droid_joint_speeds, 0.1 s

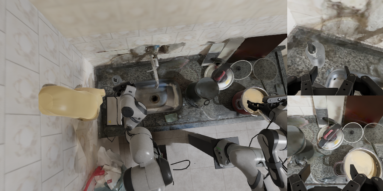R joints -5 -65 -6 -160 -3 125 -8, 348 -362 416, 49 -3 -87, -1 -100 3, 88. L joints -55 -6 64 -148 -33 183 26, 565 439 234, 61 5 -79, 25 -96 13, 64. Camera 311 334 1440, 14 -1 -99, -11 -99 0

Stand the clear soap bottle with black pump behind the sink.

[0.00, 0.00, 0.00, 0.00, 0.00, 0.00, 0.00, 0.00, -0.27, 1.23, 0.35, 0.39, -0.30, -0.69, -0.99, 0.27]
